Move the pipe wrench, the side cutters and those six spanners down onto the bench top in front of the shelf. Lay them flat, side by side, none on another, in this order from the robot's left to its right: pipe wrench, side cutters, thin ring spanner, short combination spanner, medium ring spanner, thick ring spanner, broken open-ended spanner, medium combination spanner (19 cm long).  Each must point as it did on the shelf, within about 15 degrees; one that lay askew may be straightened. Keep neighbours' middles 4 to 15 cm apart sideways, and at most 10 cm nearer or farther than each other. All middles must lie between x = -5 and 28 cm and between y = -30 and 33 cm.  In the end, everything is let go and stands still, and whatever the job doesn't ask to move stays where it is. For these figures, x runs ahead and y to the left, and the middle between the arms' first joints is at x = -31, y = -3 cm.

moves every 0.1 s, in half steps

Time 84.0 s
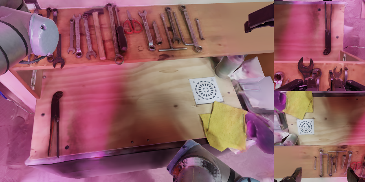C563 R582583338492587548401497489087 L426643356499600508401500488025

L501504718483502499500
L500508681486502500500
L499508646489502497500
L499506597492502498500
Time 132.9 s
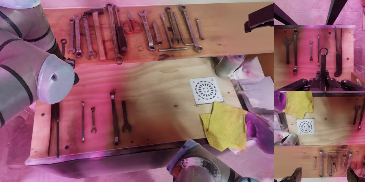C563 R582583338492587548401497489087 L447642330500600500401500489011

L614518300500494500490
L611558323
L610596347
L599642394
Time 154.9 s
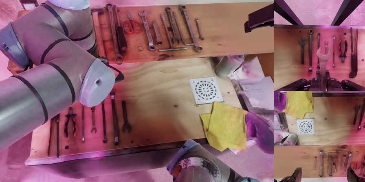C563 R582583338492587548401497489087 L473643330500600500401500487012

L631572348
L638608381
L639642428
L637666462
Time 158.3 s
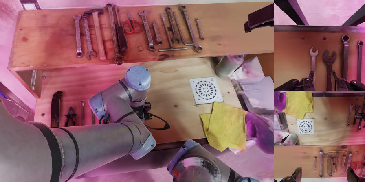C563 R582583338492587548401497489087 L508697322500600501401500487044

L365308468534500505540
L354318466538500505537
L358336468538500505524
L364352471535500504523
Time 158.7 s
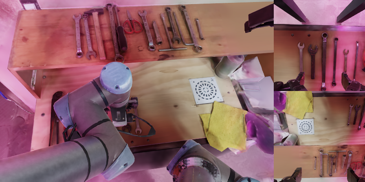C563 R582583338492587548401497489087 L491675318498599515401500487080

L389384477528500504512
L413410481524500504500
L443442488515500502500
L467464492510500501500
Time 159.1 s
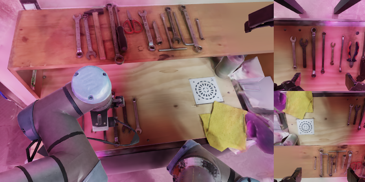C563 R582583338492587548401497489087 L480663316496597525401500487087

L482480494
L492490498
L496496498
hold
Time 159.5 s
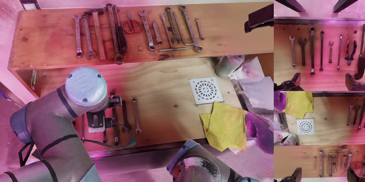C563 R582583338492587548401497489087 L478661315496596527401500487087

hold
hold
hold
hold
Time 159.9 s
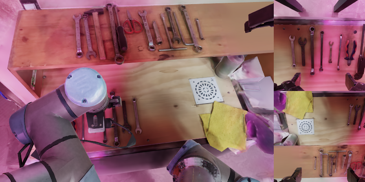C563 R582583338492587548401497489087 L478661315496596527401500487087

hold
hold
hold
hold
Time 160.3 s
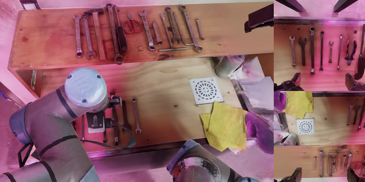C563 R582583338492587548401497489087 L478661315497596527401500487087

hold
hold
hold
hold
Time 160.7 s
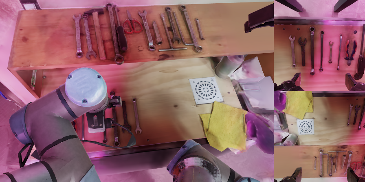C563 R582583338492587548401497489087 L478661315496596527401500487087

done
